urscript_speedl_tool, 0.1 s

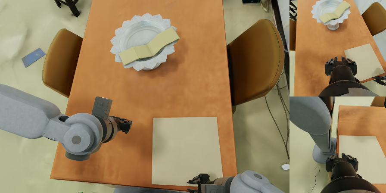R 17 816 -44, -50 87 2, 4 0 100, 19. L -191 688 187, 12 93 34, 95 -1 -30, 22. Camera 849, -17 91 38, 98 18 0

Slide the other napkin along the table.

speedl(in_tool([0.000, 0.000, 0.000, 0.00, 0.00, 0.00]), a=5) # right
rq_move(204) # right
speedl(in_tool([-0.120, -0.052, 0.061, 0.12, -0.02, -0.31]), a=5) # left
rq_move(205) # left
